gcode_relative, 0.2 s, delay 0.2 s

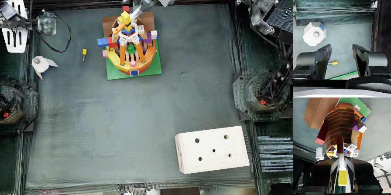R 218 -24 276, -30 40 -87, -77 -64 -3, 8. L 199 336 215, 29 13 -95, 96 -4 28, 39. Camera -191 -26 901, 23 -2 -97, -5 -100 0

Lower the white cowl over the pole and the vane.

T1 G91 G1 X0.0 Y0.0 Z0.0 A0.0 B0.0 C0.0 S0.0
T2 G91 G1 X-4.7 Y5.1 Z-5.7 A-0.1 B2.5 C7.7 S40.5
